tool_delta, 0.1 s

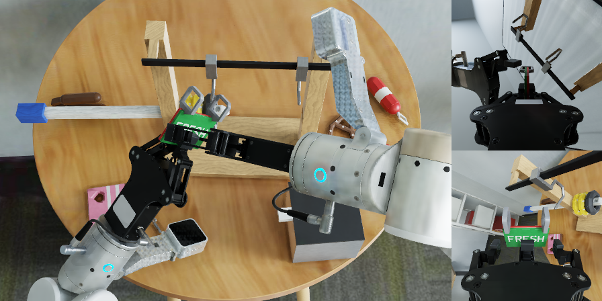R -39 614 322, -74 50 45, 63 75 21, 69. L -61 632 331, 58 -61 54, -54 22 81, 6. Camera 877, -2 89 45, 100 2 0

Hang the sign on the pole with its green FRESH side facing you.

R498500517500500500501 L500499501501500500494
